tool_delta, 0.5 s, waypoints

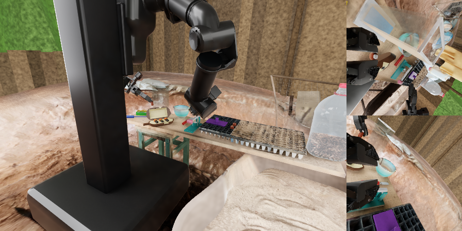R 125 300 1028, 1 29 96, 66 72 -23, 32. L -157 320 1256, 82 47 -33, -9 -46 -88, 18. Camera 447, 0 32 95, 100 0 0

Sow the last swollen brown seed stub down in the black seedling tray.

R432371551551526540501 L546564548468537457482
